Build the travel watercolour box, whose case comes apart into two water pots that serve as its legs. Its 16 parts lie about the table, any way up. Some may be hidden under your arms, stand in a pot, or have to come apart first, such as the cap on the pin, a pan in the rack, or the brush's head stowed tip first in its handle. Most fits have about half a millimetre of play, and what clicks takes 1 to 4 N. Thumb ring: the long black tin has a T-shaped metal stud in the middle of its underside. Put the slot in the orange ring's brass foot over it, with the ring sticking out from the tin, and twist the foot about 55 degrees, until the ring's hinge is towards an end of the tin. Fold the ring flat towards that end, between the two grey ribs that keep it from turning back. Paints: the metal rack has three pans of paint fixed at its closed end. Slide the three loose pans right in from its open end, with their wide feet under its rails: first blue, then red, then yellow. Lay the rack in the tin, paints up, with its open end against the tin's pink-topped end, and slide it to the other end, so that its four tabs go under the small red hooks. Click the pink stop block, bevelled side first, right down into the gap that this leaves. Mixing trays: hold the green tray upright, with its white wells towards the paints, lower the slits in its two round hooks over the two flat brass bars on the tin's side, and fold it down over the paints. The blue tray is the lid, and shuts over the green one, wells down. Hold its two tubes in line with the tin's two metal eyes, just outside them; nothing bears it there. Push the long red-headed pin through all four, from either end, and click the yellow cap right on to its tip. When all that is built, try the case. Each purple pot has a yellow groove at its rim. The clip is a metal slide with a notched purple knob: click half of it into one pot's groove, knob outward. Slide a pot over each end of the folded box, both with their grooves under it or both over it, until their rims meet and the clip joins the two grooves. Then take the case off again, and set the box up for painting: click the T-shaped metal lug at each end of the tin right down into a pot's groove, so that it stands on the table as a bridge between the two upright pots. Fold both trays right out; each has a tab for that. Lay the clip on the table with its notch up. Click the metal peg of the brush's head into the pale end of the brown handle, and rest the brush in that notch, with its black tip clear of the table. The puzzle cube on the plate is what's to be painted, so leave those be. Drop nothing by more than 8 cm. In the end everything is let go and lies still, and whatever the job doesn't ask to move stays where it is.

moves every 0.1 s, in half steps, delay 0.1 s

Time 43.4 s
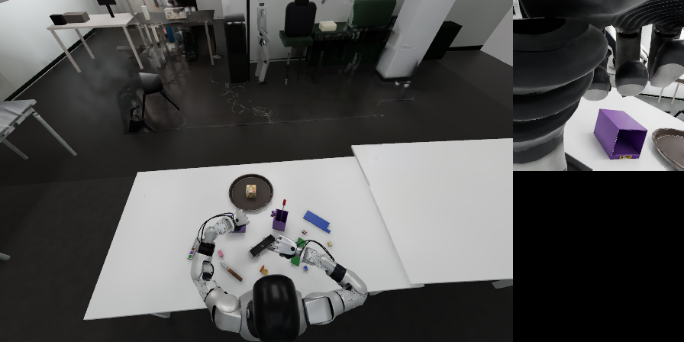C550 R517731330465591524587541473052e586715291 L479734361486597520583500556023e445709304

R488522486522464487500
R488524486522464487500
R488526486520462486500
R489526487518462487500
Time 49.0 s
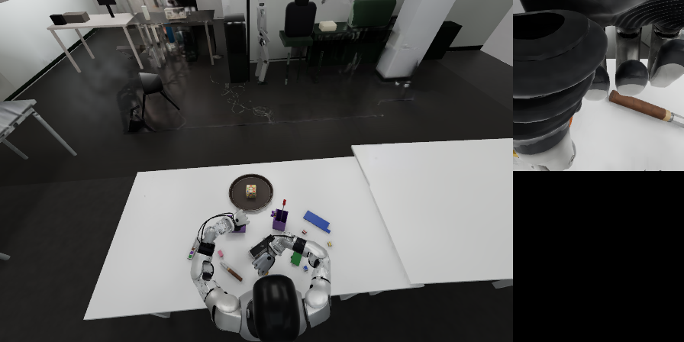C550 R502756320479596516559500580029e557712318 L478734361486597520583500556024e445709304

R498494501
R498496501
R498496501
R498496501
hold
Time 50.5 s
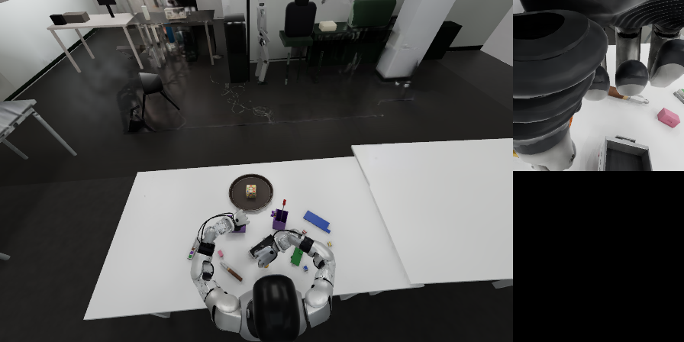C550 R504751328479594525577500563029e563712316 L478734361486597520583500556024e445709304

R502468544504544513490
R502472544504544513490
R503472546504544513490
R502478548506544513490
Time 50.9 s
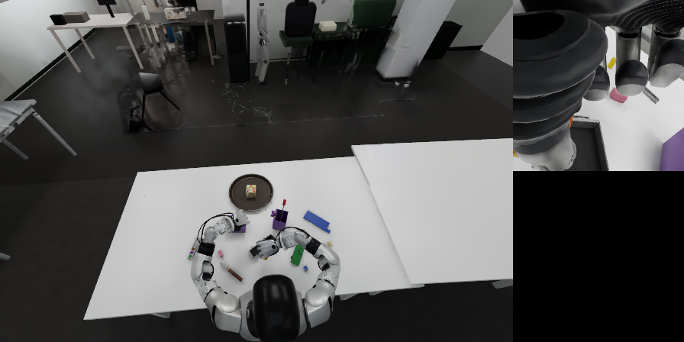C550 R505746336481592534591504541029e568713314 L478734361486597520583500556024e445709304

R500484549505544511490
R501492533504530507490
R499500530502524508490
R500508527502522508490
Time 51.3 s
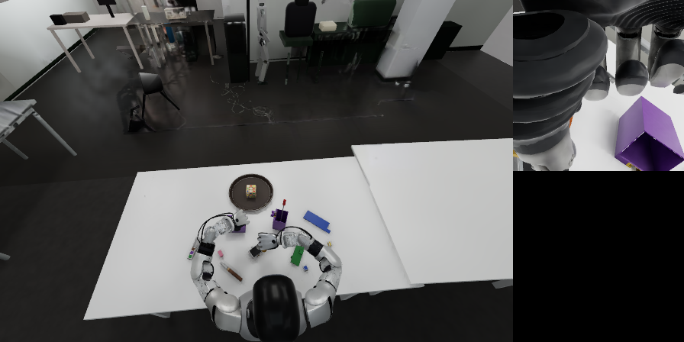C550 R505743343484590541598508520029e569714312 L478734361486597520583500556024e445709304

R501512529503524505490
R503510523504518503490
R501512515503510501490
R502516513502506499490
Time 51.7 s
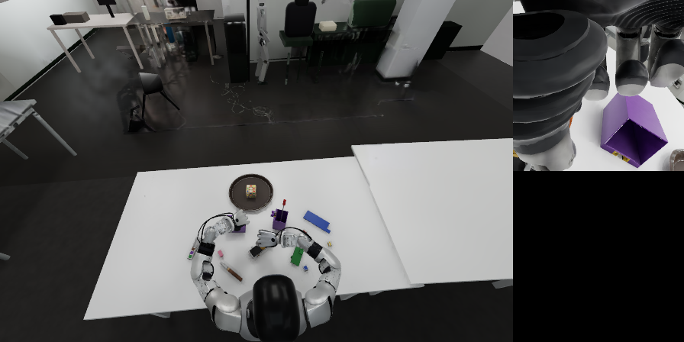C550 R505744346485589543599512509029e569717311 L478734361486597520583500556024e445709304

R501520511
R502524508
R501526506502504499490
R501524506
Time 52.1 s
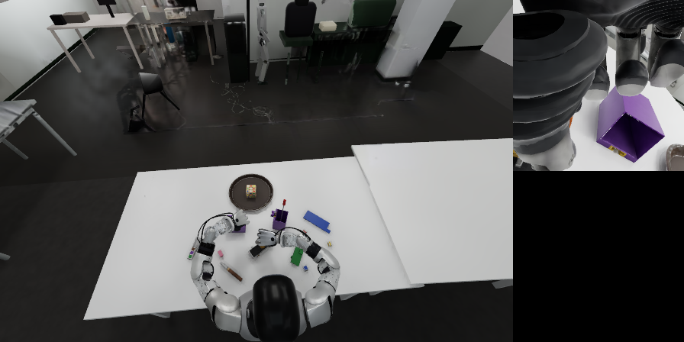C550 R504746348486589543599512507029e568718311 L478734361486597520583500556024e445709304

R502516504
R503512501
R502510499
R502508499
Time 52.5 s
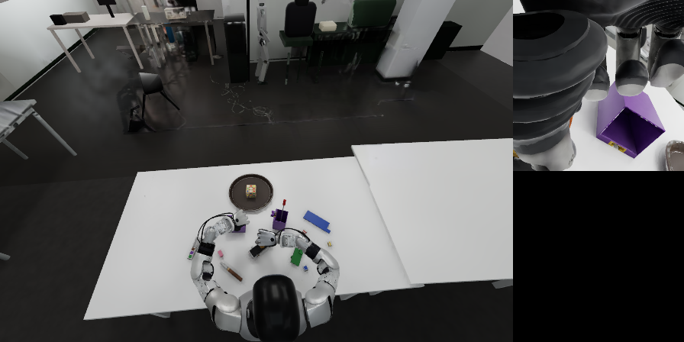C550 R504748349486589544599513506029e567719311 L478734361486597520583500556024e445709304

R502508499
R502508499
R502506499
R502504499
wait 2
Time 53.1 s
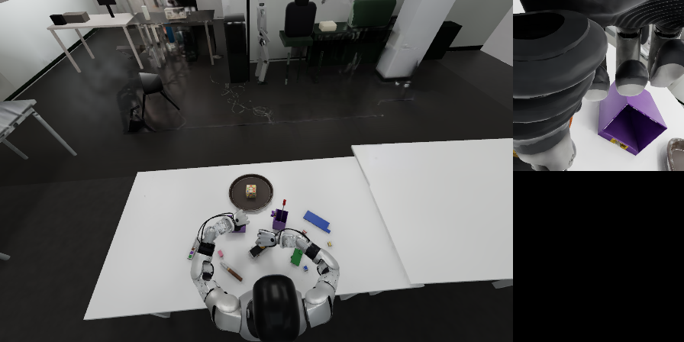C550 R505749349487589544599512506029e567719311 L478734361486597520583500556024e445709304

hold
R500504500
R498506501498500501490
R498506501498502501490
R498504501499504503490
R499502503
hold
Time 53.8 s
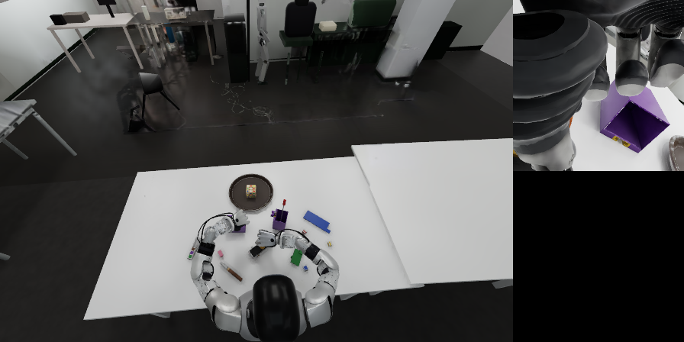C550 R504750349487589544599513504029e567720311 L478734361486597520583500556024e445709304

R500500500502496499490
hold
R500500500501494497490
R499500498501492497490
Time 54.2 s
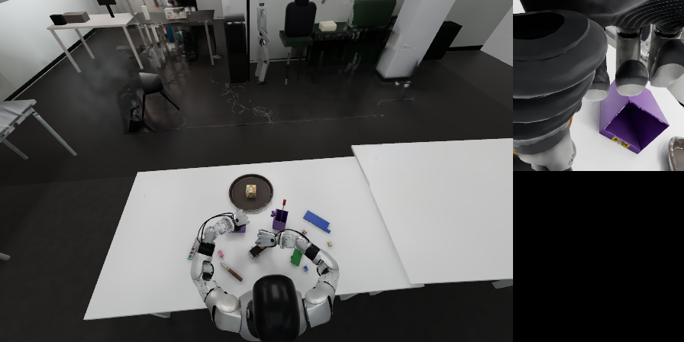C550 R504750349486589544599513505030e567720310 L478734361486597520583500556024e445709304

R499502498501494497490
R496502497
R496500500
R496500502499502498490
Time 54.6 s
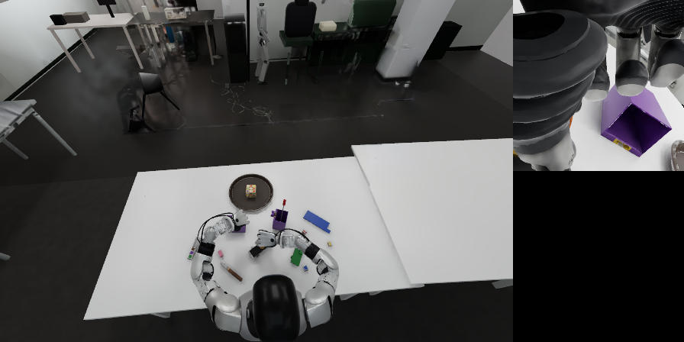C550 R504750349485589544599513508030e567719311 L478734361486597520583500556024e445709304

R502502504498506501490
R504500504499510503490
R506498504499510503490
R505496502499510503490
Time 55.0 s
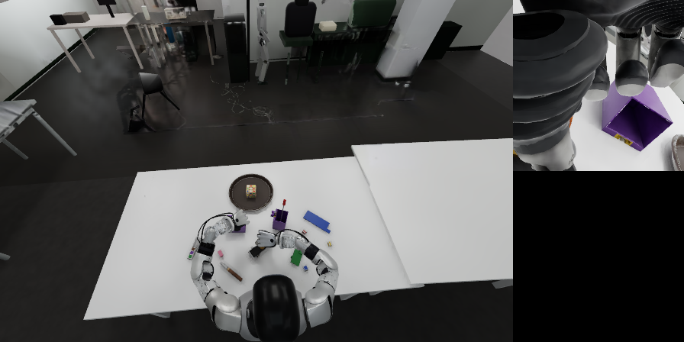C550 R504751349487589544599512505030e567720310 L478734361486597520583500556024e445709304

R502496499499508503490
R500496496
R496496496500498500490
R492496497500494500490
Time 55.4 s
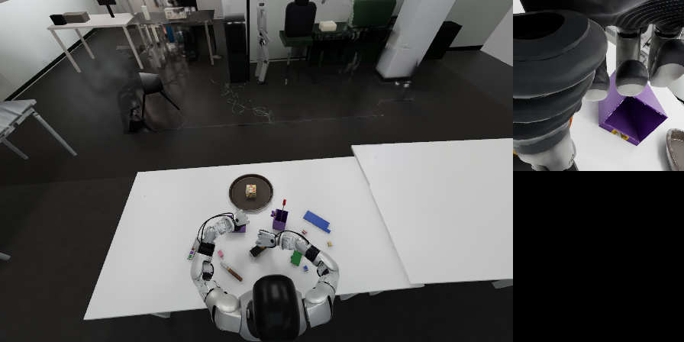C550 R505751349489589545599512501030e567721310 L478734361486597520583500556024e445709304

R494498501500494500490
R496502502500494500490
R499504503
R499504503
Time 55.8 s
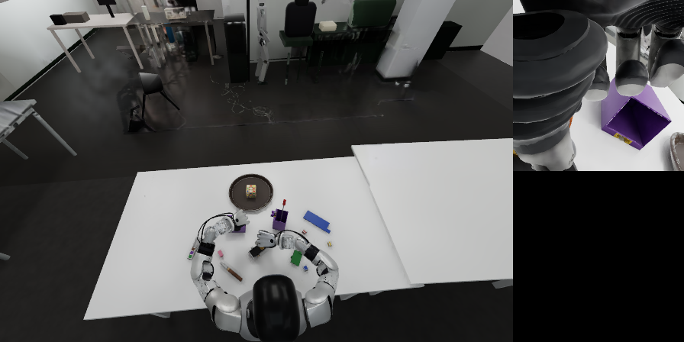C550 R504751349487589544599513503030e567721310 L478734361486597520583500556024e445709304

hold
hold
hold
hold
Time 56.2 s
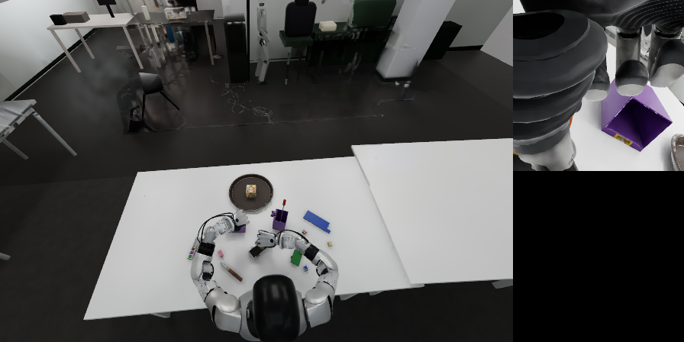C550 R504751349486589544599513504030e567721310 L478734361486597520583500556024e445709304

R503502501500506500490
R505502502498514501490
R507500501496526504490
R509502500494536505490
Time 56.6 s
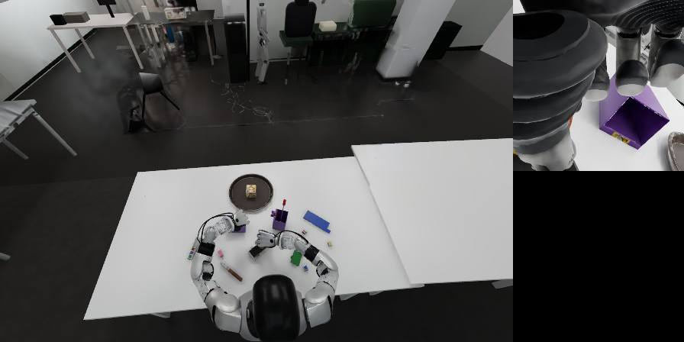C550 R504751349488589545599513500030e567722309 L478734361486597520583500556024e445709304

R511502499493540508490
R511502499493540508490
R510502497492540506490
R512502496492542506490
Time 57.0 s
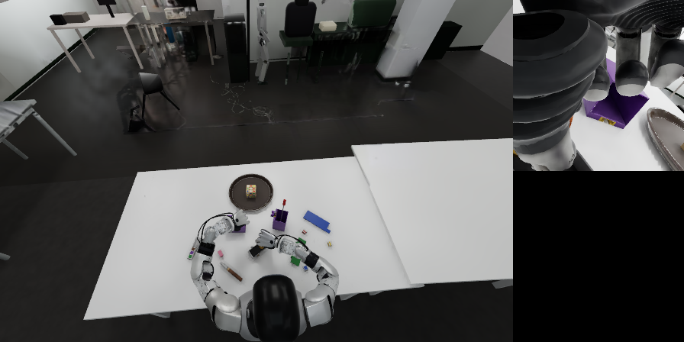C550 R505752349494590544596517477030e567726305 L478734361486597520583500556024e445709304

R512502496494542505490
R512502496494540505490
R512502496496540504490
R513504496496540504490
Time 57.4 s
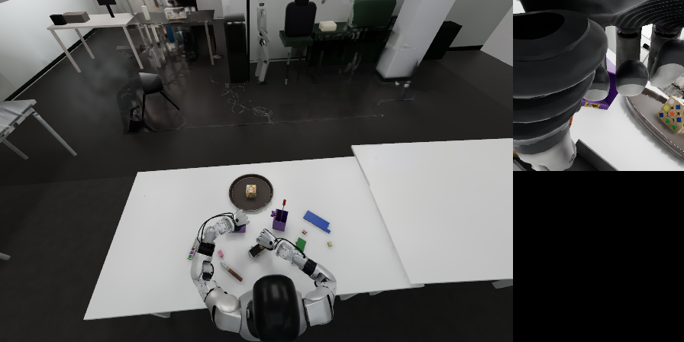C550 R506752349501592540587519454030e565732301 L478734361486597520583500556024e445709304

R513504494496540504490
R513504494494540505490
R512504492496538504490
R510504493496534504490
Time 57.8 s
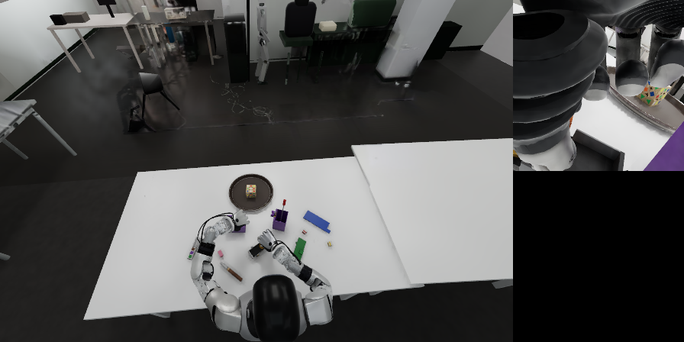C550 R508752348507593536572520434030e561736297 L478734361486597520583500556024e445709304

R508504494496526502490
R506504495498518501490
R504504494498512501490
R504504494498508501490
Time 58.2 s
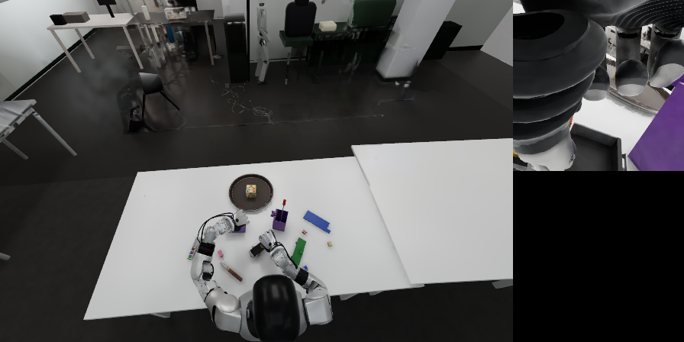C550 R509752348511594533561520423030e557739295 L478734361486597520583500556024e445709304

R501504493
R499504494
R498504492
R498504492
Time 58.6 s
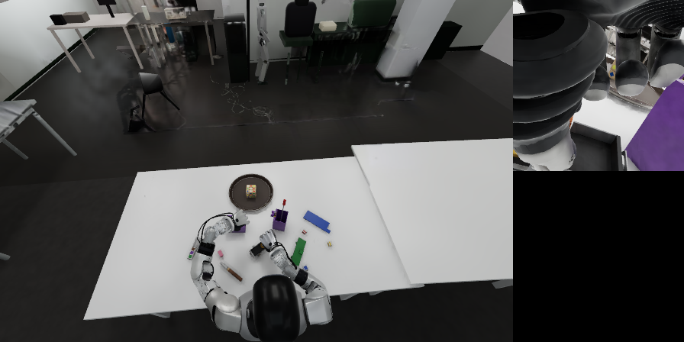C550 R510752348511594532558520421030e557739295 L478734361486597520583500556024e445709304

R499504494
R497504495
R498504496
R498504496
R498504496
hold
R503504501494498505506
R504504503488496512500
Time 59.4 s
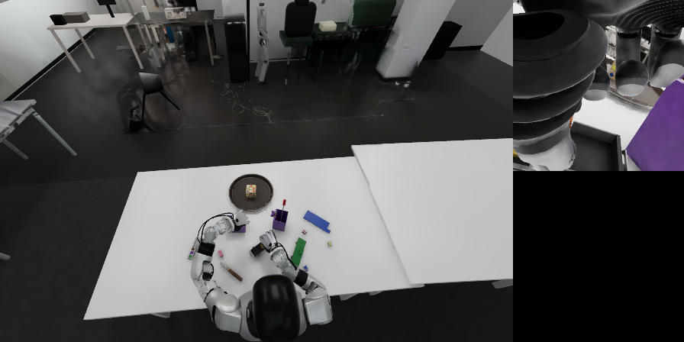C550 R510752347511594533558520421030e557739294 L478734361486597520583500556024e445709304

R504504503480492523500
R506504504477492529500
R507506505473492531500
R507506505473494531500
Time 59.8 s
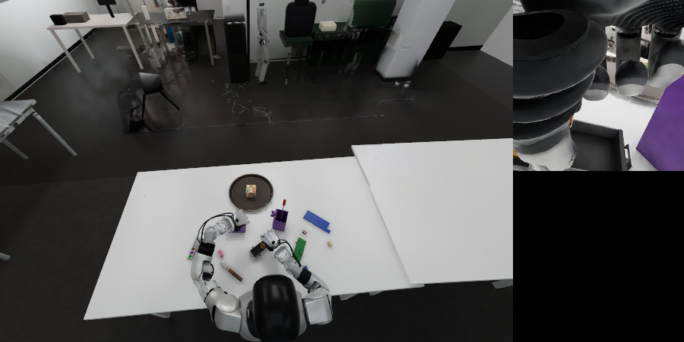C550 R510753348497597524559521422030e560738294 L478734361486597520583500556024e445709304

R508508507473494531500
R508508507473492531500
R508508507473492531500
R508510507473494531500
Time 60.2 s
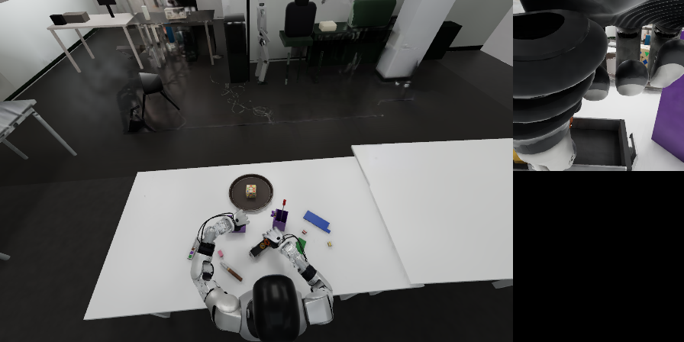C550 R511753349478597509559521422030e563737295 L478734361486597520583500556024e445709304

R508510507473494531500
R508510507473494531500
R508512507474494529500
R510512506473494527500
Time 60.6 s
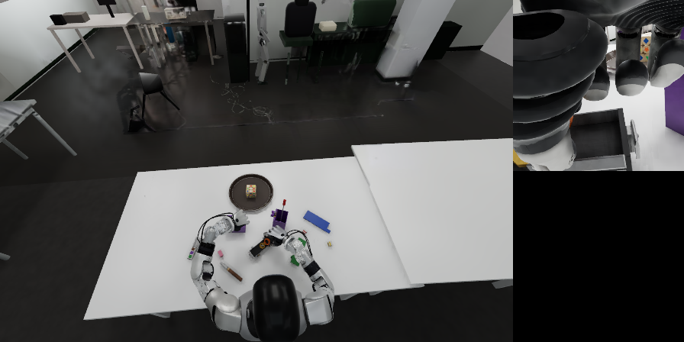C550 R511754350460592495560522423030e564735296 L478734361486597520583500556024e445709304

R509512505478496520500
R508510503483498515500
R508510503488500508500
R508510503489502505500
